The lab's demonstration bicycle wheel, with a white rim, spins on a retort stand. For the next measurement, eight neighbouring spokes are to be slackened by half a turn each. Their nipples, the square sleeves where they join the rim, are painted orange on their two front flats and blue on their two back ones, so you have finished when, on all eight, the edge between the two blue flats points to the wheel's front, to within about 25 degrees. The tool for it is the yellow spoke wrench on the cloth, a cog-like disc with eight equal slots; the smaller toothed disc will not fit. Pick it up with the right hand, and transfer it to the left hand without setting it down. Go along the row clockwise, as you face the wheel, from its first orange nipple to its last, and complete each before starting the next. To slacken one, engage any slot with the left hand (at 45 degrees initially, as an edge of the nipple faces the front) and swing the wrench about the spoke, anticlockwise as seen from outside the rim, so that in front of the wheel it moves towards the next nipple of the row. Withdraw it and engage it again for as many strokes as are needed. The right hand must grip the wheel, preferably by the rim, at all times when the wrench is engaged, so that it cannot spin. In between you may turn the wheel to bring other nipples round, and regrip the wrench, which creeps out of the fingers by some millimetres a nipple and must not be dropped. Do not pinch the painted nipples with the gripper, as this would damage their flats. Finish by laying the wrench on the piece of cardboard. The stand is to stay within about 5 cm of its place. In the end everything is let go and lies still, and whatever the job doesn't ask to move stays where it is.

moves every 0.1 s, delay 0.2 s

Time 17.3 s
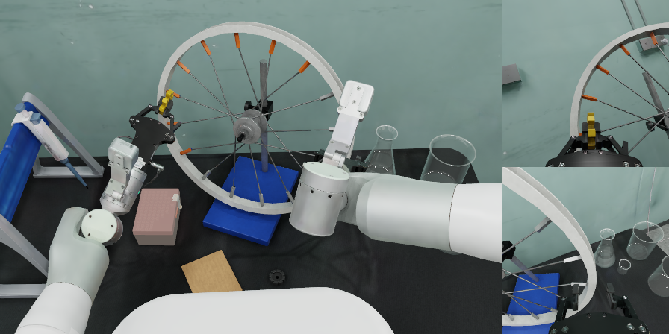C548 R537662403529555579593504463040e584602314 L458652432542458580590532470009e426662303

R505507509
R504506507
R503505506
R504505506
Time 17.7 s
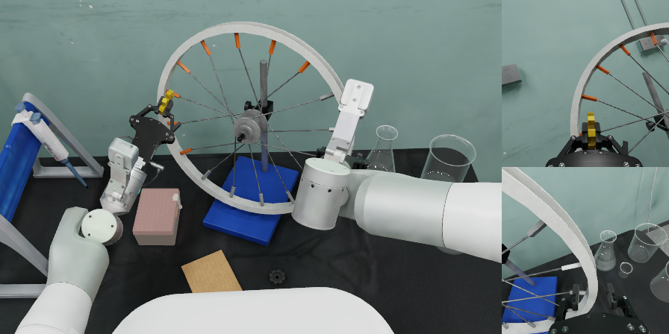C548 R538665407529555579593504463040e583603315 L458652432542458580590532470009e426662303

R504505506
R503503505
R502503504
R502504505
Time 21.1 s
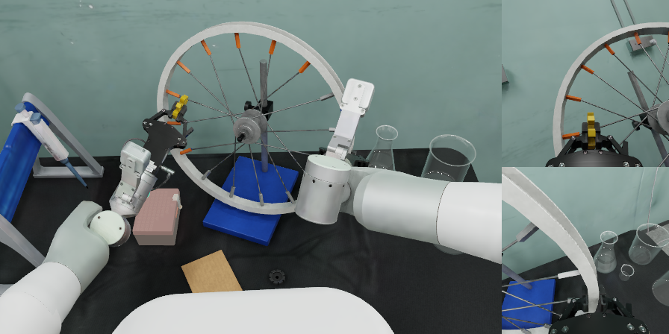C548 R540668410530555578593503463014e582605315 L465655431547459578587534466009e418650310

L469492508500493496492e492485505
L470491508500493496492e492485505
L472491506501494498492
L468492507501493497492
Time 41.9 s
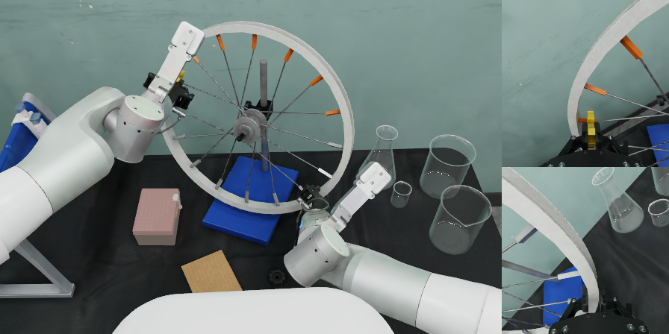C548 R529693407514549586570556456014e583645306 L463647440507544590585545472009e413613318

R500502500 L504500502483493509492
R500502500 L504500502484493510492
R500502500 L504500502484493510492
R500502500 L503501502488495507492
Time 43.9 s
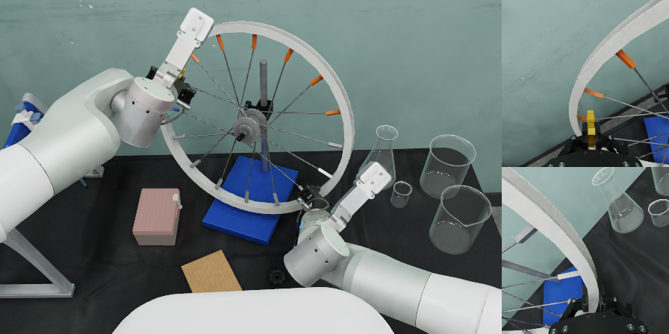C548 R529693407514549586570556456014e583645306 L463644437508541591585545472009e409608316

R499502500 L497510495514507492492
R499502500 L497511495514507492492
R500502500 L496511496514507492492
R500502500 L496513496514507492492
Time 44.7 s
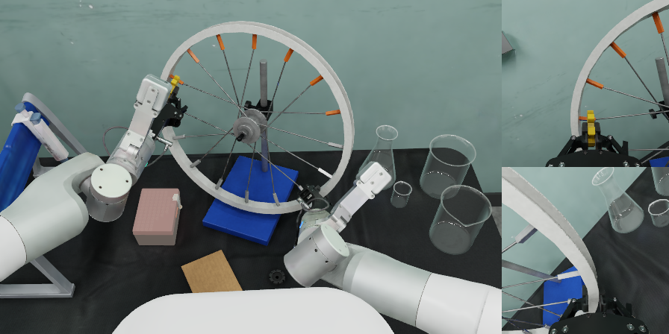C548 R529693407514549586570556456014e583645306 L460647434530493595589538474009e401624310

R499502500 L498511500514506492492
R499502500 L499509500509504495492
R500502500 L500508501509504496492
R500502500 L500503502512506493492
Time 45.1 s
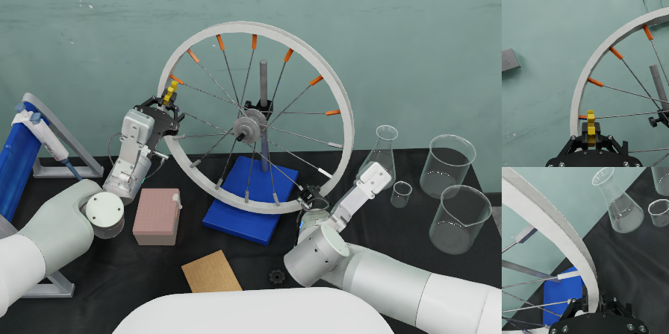C548 R529693407514549586570556456014e583645306 L459651434537472588590534473009e409635312

R499502500 L501506502508504495492
R499502500 L501506503507502497492
R500502500 L502501503508503496492
R500502500 L502502502505502497492
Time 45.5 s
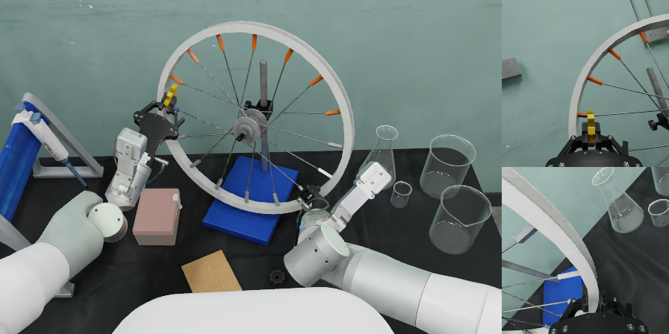C548 R529693407514549586570556456014e583645306 L459652436540458582591532472009e419642314

R499502500
R499502500
R500502500 L501498498
R500502500 L502498498
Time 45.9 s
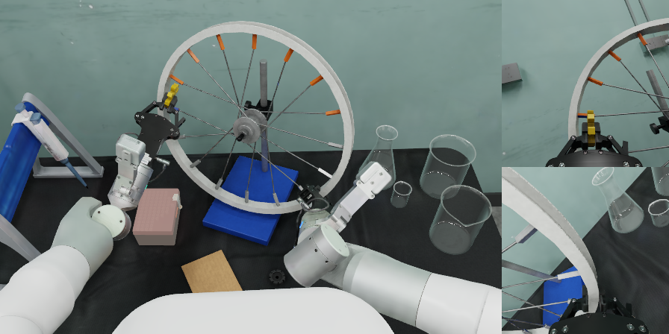C548 R529693407514549586570556456014e583645306 L459653436540456581591531472009e425645315

R499502500 L502499499
R499502500
R500502500
R500502500
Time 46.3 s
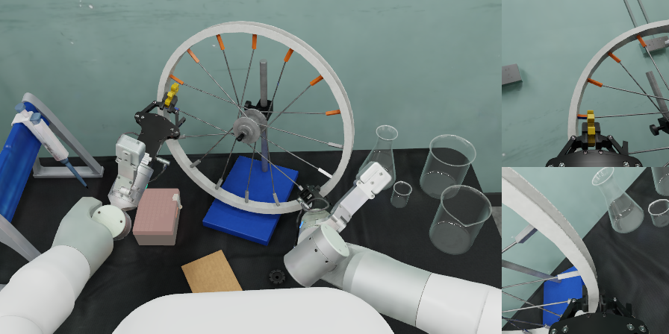C548 R529693407514549586570556456014e583645306 L460653436540455580591531472009e425645315

R499502500
R499502500
R500502500
R500502500
R499502500 L500500502
R499502500 L501499505
R500502500 L502498507
R500502500 L503497507
R499502500 L502497506499498500492
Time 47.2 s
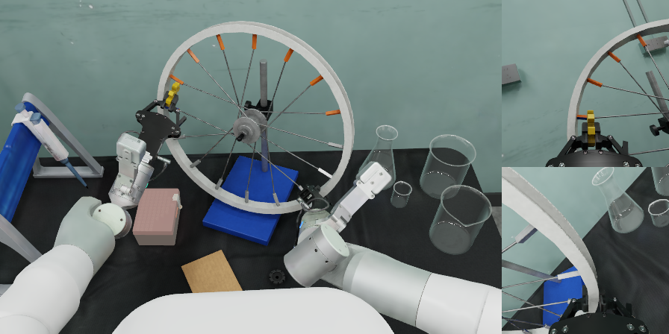C548 R529693407514549586570556456014e583645306 L460652437540455580591531471009e427646316

R499502500 L501497505498498501492
R500502500 L502497503494498503492
R500502500 L501497501492497505492
R500502500 L501497499487496507492
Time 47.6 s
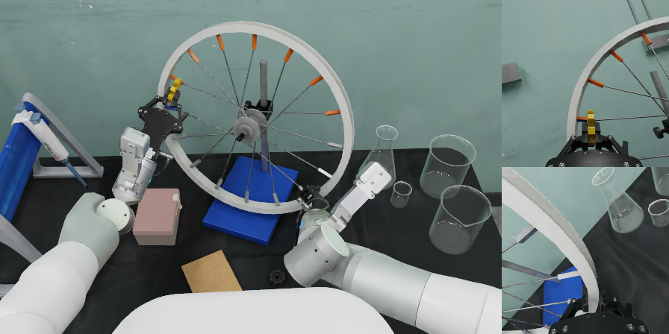C548 R529693407514549586570556456014e583645306 L461652439538459583591531473009e425643316

R499502500 L502496499484494508492
R499502500 L502496499483493510492e464473491
R500502500 L502497499484494510492e474477492
R500502500 L501496499484494509492
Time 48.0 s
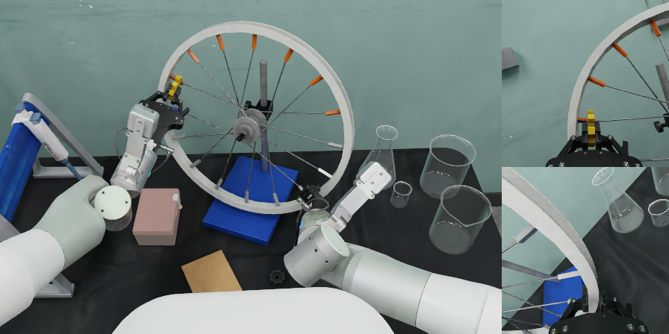C548 R529693407514549586570556456014e583645306 L461650440534481592590535474009e410632314

R499502500 L501497499483493509492
R499502500 L502497499483493509492
R500502500 L502497499484494510492
R500502500 L502497500484494510492
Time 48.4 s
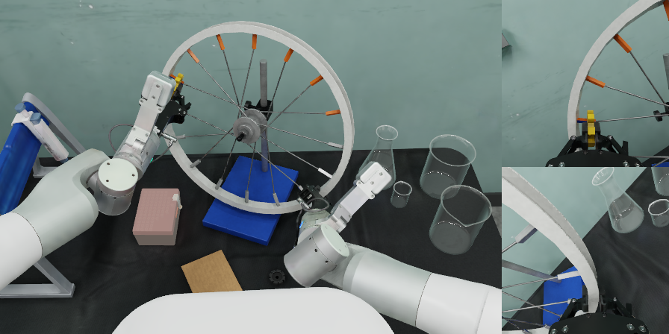C548 R529693407514549586570556456014e583645306 L462649440525507597589538474009e405623312

R499502500 L502497500484493509492
R499502500e501495503 L502497501483493510492
R500502500e501495503 L502497501483493510492
L502498501484493509492
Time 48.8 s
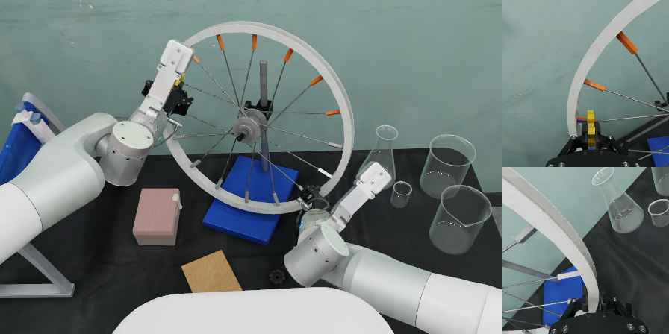C548 R529693407514549586570557456014e583645306 L463648440514532594586543473009e408614315

R499502500 L502498501484493509492
R499502500 L502498502483493510492
R499502500 L502498502483493510492
R499502500 L502499502483493510492
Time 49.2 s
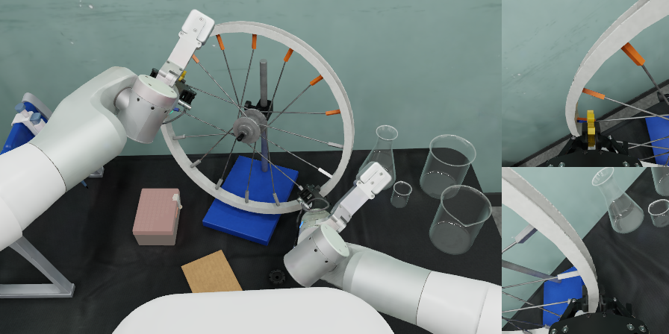C548 R529693407515549586570557456014e583644307 L463648441500554584584546471009e420607320

R499502500 L502499502483493509492
R499502500 L501498502487494508492
R499502500 L501498501490495507492
R499502500 L500498500498499502492
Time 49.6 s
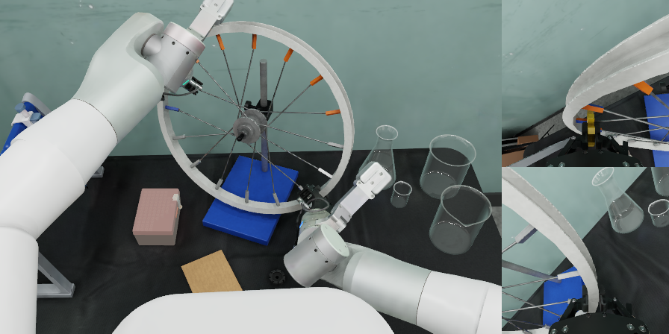C548 R529693407515549586570557456014e583644307 L464647441486571569581548467009e437601324

R499502500 L499498498506501498492
R499502499 L499496494511505494492
R499502500 L501495491513506493492e440499492
R499502500 L501495489514507491492e443502488
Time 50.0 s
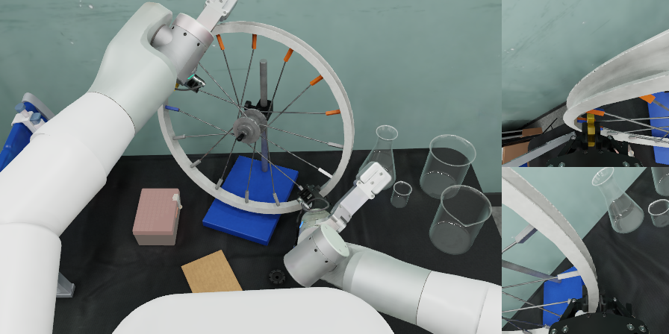C548 R529693407514549586570557456014e583644307 L464646441487568573581549469009e436601324

R499502500 L498495488515508492492
R502499499499499498490 L496498489515507492492
R504496499498498496490 L495504490514506492492
R506493499497498494490 L496506492514507492492
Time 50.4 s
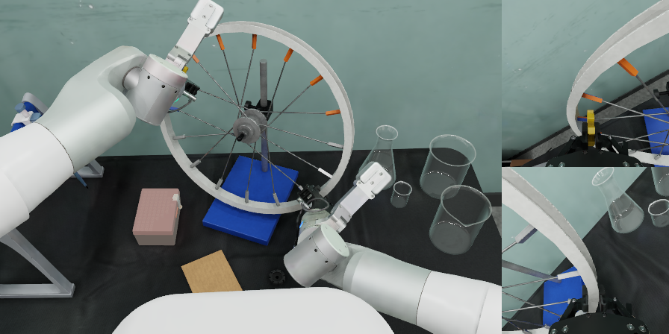C548 R529692407515549586570556456014e584643307 L464644437502550586584546471009e416604319

R507491500497498493490 L494508494514507493492
R508489500497498492490e504482506 L493510495514506493492
R508488500496498491490e504480507 L494511495514506493492
R509486500496498491490 L494512495513506493492
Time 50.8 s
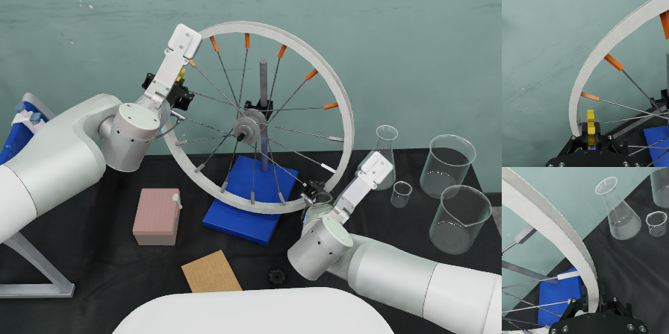C548 R533688408517551584576547456014e585638309 L463644436517525595586543473009e404612313

R508486501496497491490 L494512496513506493492
R507487501496497491490 L494512497514506492492
R507487501497497491490 L493513498514506492492
R506488501497498492490 L493514499513506493492
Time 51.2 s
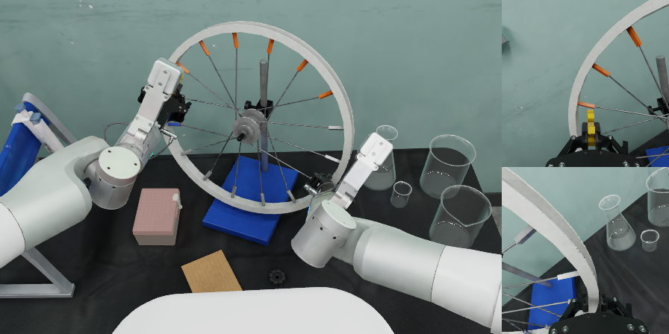C548 R536682408521553582583535456014e587632310 L462646434528501596588539474009e401620310

R505489501497498493490 L495513500513505494492
R503494500498499495490e499484505 L496510500508503497492
R502496500498499496490e498483505 L497511501508503496492
R502495500498499495490 L498506501511505494492
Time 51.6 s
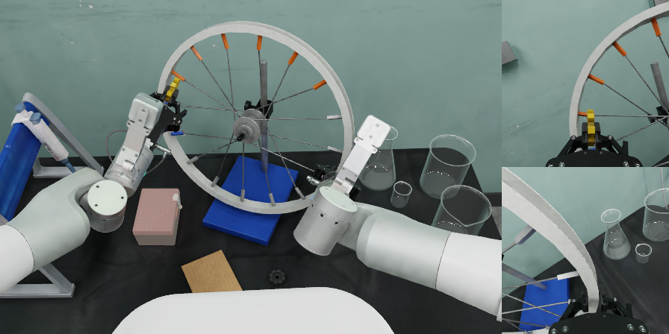C548 R537678409523553581586527457015e587627312 L460649434534483592589536474009e404628311

R502497500498499496490 L498509501507504496492
L497508502509503496492
R500503499 L497504503513505493492
R499504499e498490503 L499509502508503496492
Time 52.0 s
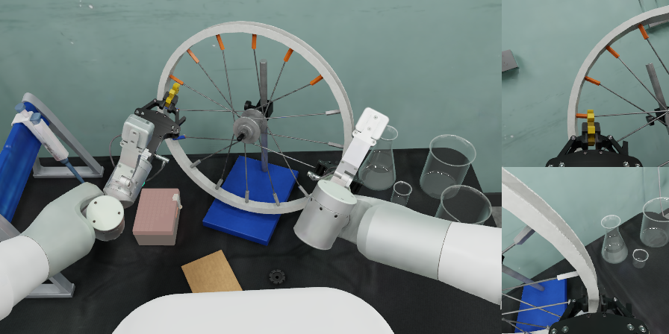C548 R538676409525553581587524458015e586623313 L460650434539466586590533472009e410635313

R499504499e498488503 L498508503505501497492
R500502499 L500502504507503496492
R500503499 L499503503505501498492
R499504499 L498503502
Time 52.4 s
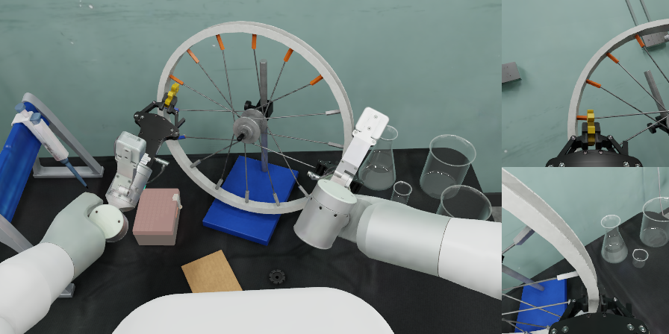C548 R538676409525553581587524457015e586621313 L460652435541456580590532471009e419642314

R499504499
R499504499
R499504499
R499504499
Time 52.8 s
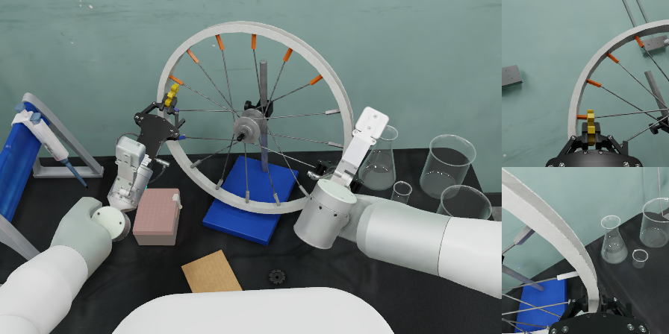C548 R538676409525553581587524457015e586621313 L459653435540455580591532472009e425645315

R499504499
R499504499
R499504499
R499504499
R499504499
R499504499
R499504499
R499504499 L501500503499500499492
R499504499 L501501506499500497492
R499504499 L502501508
R499504499 L503500507
R499504499 L502498506499499501492
R499504499 L502497505497499502492
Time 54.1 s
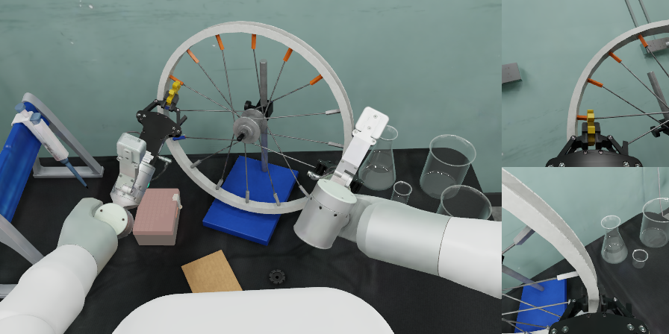C548 R538676409525553581587524457015e586621313 L460653438539455580591529472009e427645316

R499504499 L502497503494498504492
R499504499 L501497500492497505492
R499504499 L501497499488496507492
R499504499 L502496499484495509492e456471491
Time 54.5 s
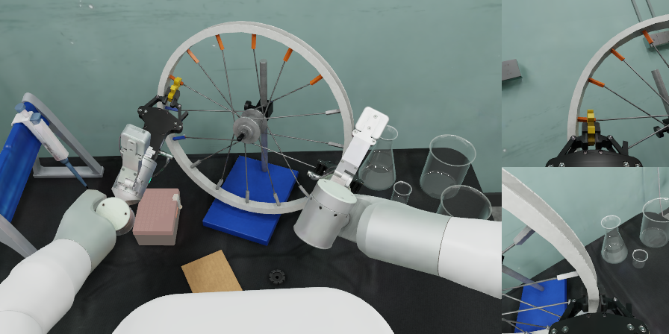C548 R538676409525553581587524457015e586621313 L461652439538462585591531473009e421640315

R499504499 L502496498483494510492e463472490
R499504499 L501496498483493509492
R499504499 L501496498483493509492
R499504499 L502496499484494509492
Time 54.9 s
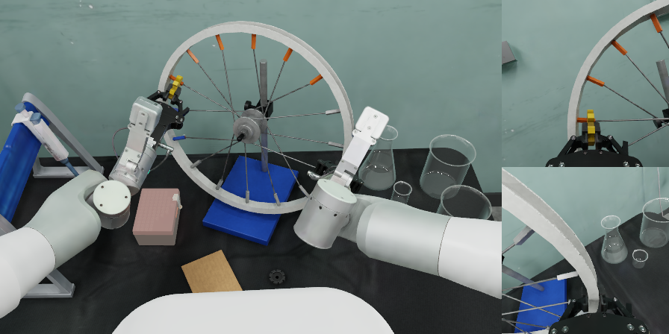C548 R538676409525553581587524457015e586621313 L461651439532487594590535474009e407630313

R499504499 L502496499484494509492
R499504499 L502496499484493510492
R499504499 L502496500483493510492
R499504499 L502496500483494510492
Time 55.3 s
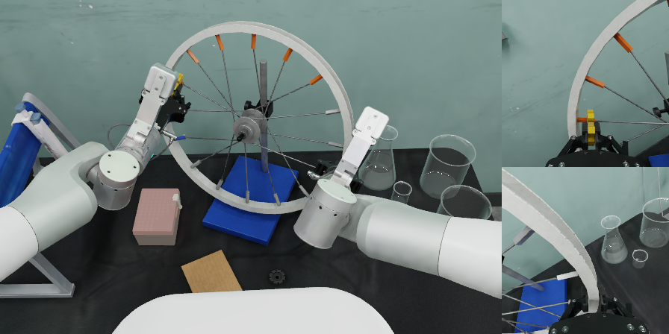C548 R538676409525553581587524457015e586621313 L462649439523514596588539474009e404620313

R499504499 L502497501484494510492
R499504499 L502497501484493509492
R499504499 L503497502483493509492
R499505499 L503497502483494510492
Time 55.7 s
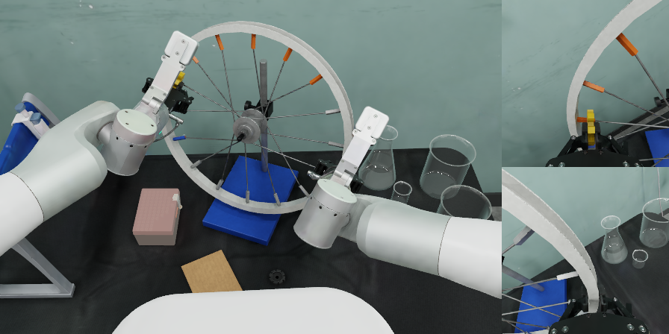C548 R538676409525553581587524457015e586621313 L462648440511539592586542472009e410612316

R499505499 L502497502484494510492
R499505499 L502498502484493510492
R499505499 L503498502483493510492
R499505499 L502498503483493510492
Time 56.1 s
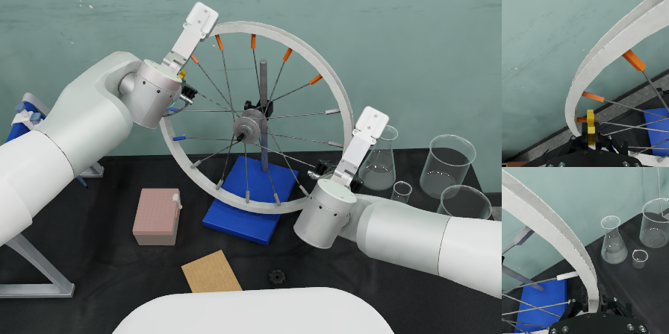C548 R538676409525553581587524457015e586621313 L463647440497560580583546469009e424605321

R499505499 L501498502489495507492
R499505499 L500498501494496505492
R499505499 L500499501495497503492
R499505499 L500499501496498504492
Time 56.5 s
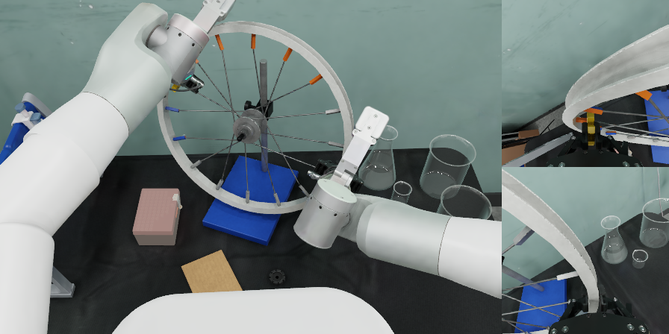C548 R538676409525553581587524457015e586621313 L464647441486573567582547466009e444600325

R499505499 L500499500500499502492
R499505499 L500498499503500500492
R499504499 L499498498504502497492
R499504499 L499498498504502497492
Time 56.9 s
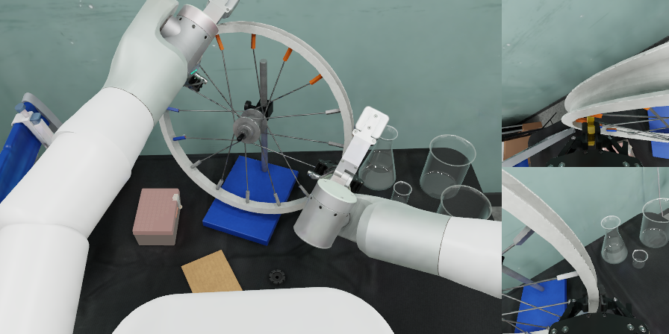C548 R538676409525553581587524457015e586621313 L464647441483573566581548467009e446600325

R499505499 L499496495508504496492e458492495
R499505499 L500496492512506494492e446494492
R499504499 L499494489515507493492
R499504499 L498495489515507491492
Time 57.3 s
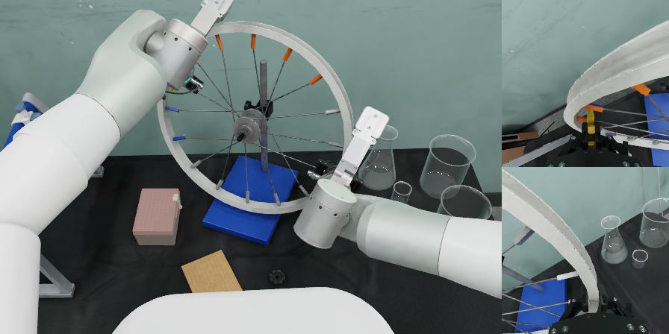C548 R538676409525553581587524457015e586621313 L464645439493563577583547469009e428600322

R499504499 L497501488514507491492
R499504499 L493505490514506492492
R499504499 L494508492514507492492
R499504499 L494510493514506493492
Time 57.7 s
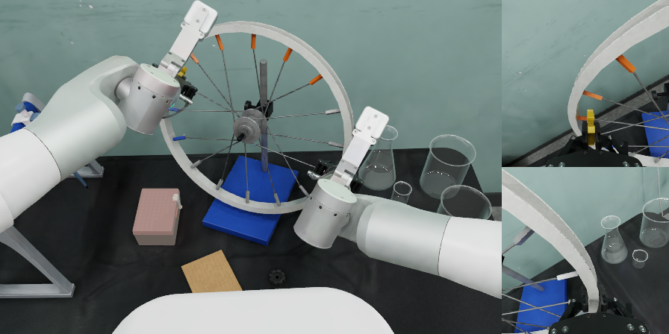C548 R538676409525553581587524457015e586621313 L464644437506546588585544471009e413603317

R499504499 L493513494514506493492
R499504499 L494513494514506492492
R499504499 L492514495513506492492
R499504499 L493514496513506493492
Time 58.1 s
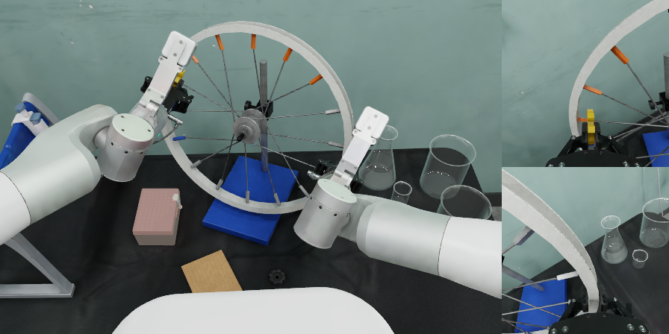C548 R538676409525553581587524457015e586621313 L463645435519523595587541473009e403610312

R499504499 L493515497514506493492
R499504499 L493515498514505493492
R499504499 L493516498513505493492
R499504499 L495515499513506492492
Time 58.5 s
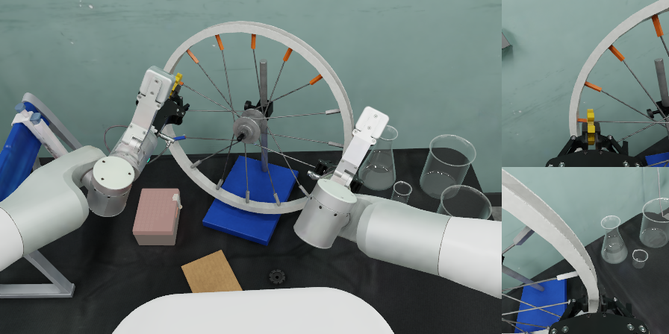C548 R538676409525553581587524457015e586621313 L461647434530496595589537474009e402620310

R499504499 L495515500514506492492
R499504499 L495514501513505493492
R499504499 L497512501507503496492
R499504499 L498509502508503496492
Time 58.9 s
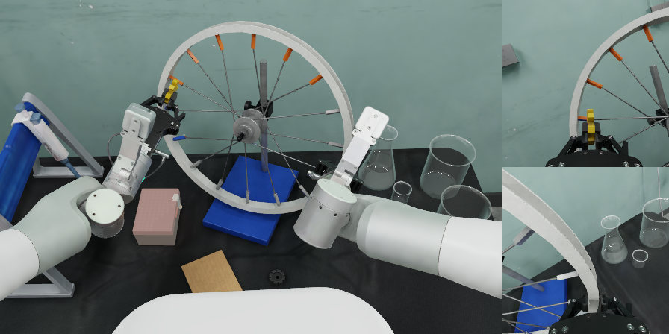C548 R538676409525553581587524457015e586621313 L460651433536474590591532473009e407630312

R499504499 L499505503512504494492
R499504499 L498510503508503496492
R499504499 L499509504506502497492
R499504499 L499504505508502496492
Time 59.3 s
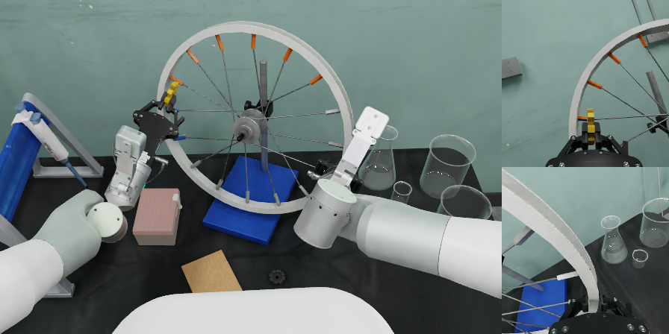C548 R538676409525553581587524457015e586621313 L459653434539461583591530472009e417640314

R499504499 L500505503505501498492
R499504499 L499505501
R499504499
R499504499
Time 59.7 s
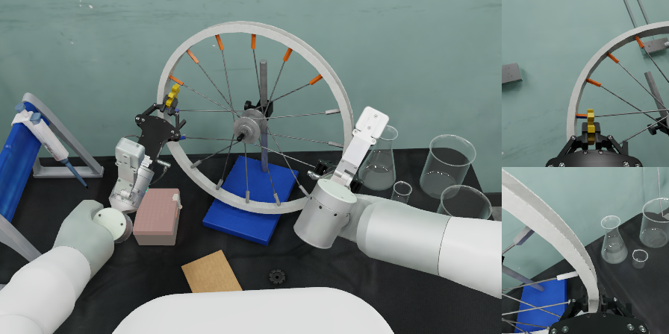C548 R538676409525553581587524457015e586621313 L459654435539455580591530472009e425645315

R499504499
R499504499
R499504499
R499504499
R499504499
R499504499
R499504499
R499504499
R499504499
R499504499 L501500503
R499504499 L502499505
R499504499 L502498506
R499504499 L502499507
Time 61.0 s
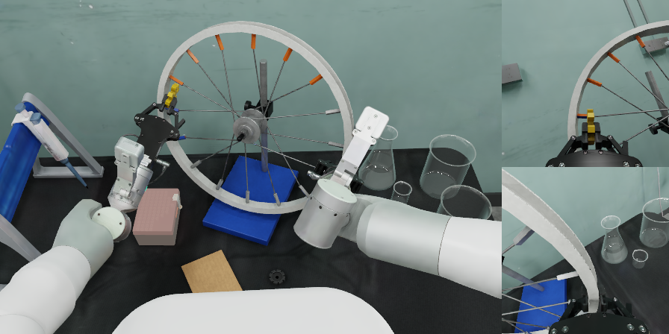C548 R538676409525553581587524457015e586621313 L460653436540455580591530472009e426645316

R499504499e497490503 L502499507498499500492
R499504499e497488503 L503499506497498500492
R500502499 L502498502494498503492
R500503499 L501498500492497504492
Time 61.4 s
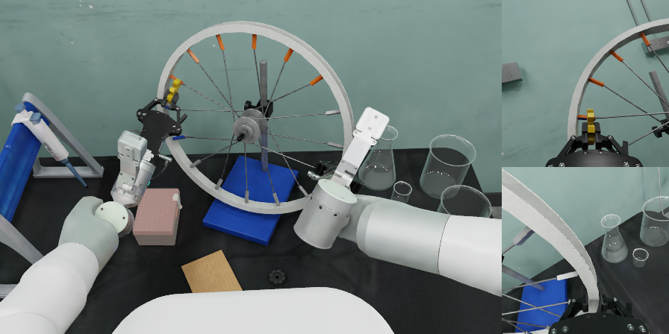C548 R538676409525554581587524457015e586619314 L460652438538456581592529473009e426644316

R499504499 L501497498487496507492e453473493
R499504499 L502497498484495508492e456470491
R499504499e497492502 L501495498483494508492
R499504499e497490502 L502495498484494509492
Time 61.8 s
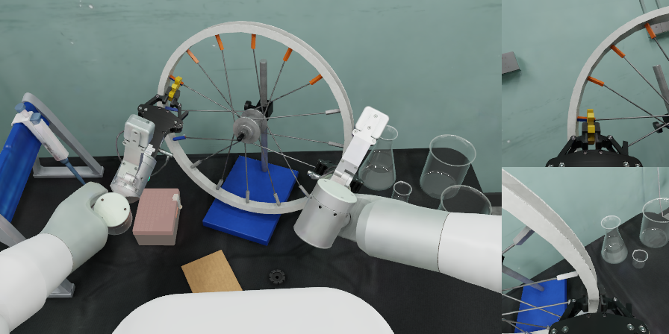C548 R538676409525553581587524457015e585617314 L461651439536474590591532473009e413634314

R499503499 L502496498484494510492
R499504499 L502496499483494509492
R499505499 L502496499483494509492
R499505499 L503495500484493509492
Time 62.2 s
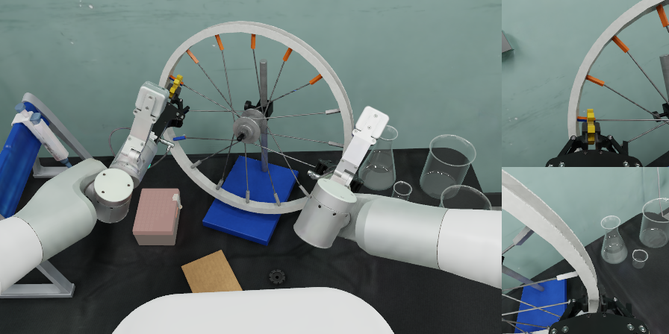C548 R538676409525553581587524457015e585615314 L461650439528501596589537473009e405623312

R499505499 L503496500484493509492
R499505499 L503496501484494509492
R499505499 L503496501484494509492
R499505499 L503496501483494509492
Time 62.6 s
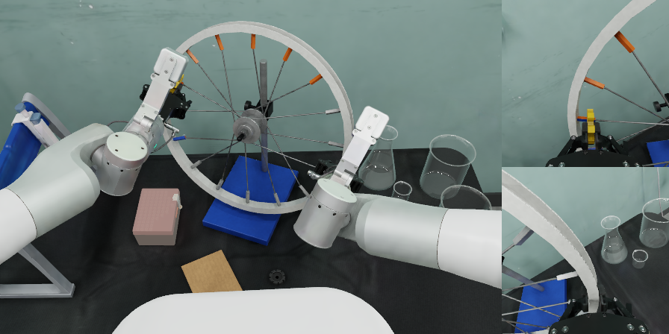C548 R538676409525553581587524457015e585615314 L462649439517527595587541473009e406614314

R499505499e498495501 L503497502483493509492
R499505499e498495501 L503497503483493509492
R499504499 L503498503484493509492
R499504499 L503498503484493509492
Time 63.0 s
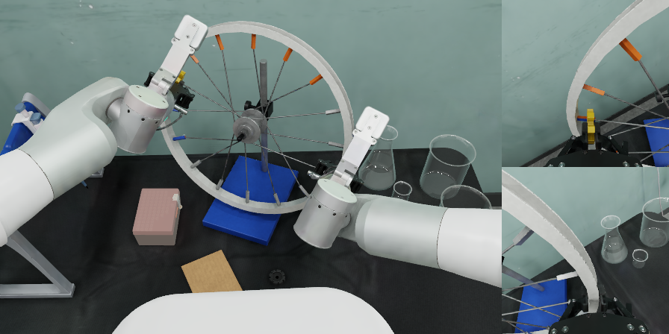C548 R538676409525553581587524457015e584614315 L463647440502553585585544470009e418605319

R499505499 L503498503484493509492
R499505499 L503498503483493509492
R499505499 L503499503486494508492
R499505499 L502498503490495507492
